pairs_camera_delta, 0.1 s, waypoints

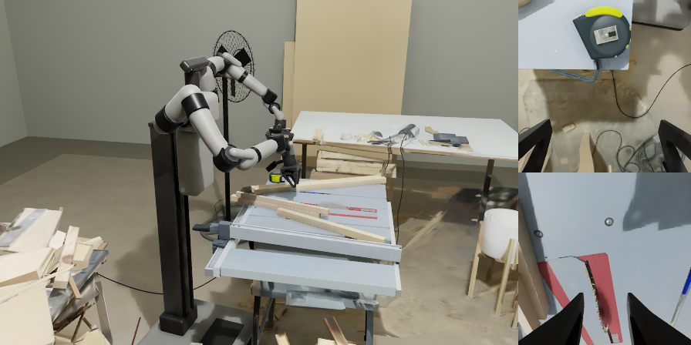R 155 48 1998, 24 92 30, 36 -37 86, 35. L 101 -129 2297, -3 98 18, -98 -7 19, 89. Camera 819, 0 -94 -34

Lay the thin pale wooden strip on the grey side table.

R: position x=-36 y=+9 z=-48 rotation rx=-1.4 ry=+2.7 rz=+2.4 grip=+1 | L: position x=+0 y=+0 z=+0 rotation rx=-0.1 ry=+0.0 rz=+0.3 grip=+1
